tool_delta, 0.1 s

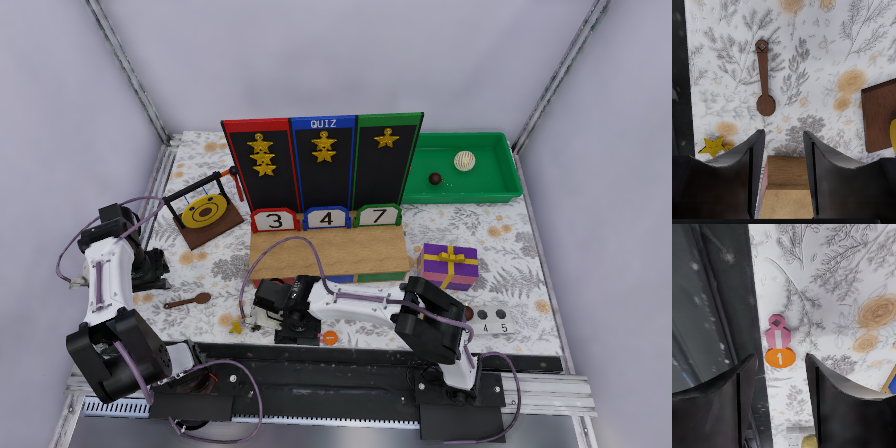R -54 952 261, -14 99 1, 2 -1 100, 45. L -406 876 363, -17 99 3, -25 -8 96, 36. Camera 999, 0 86 51, 100 -1 0

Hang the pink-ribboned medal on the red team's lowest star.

R497499499500498500499 L496480507508498504499
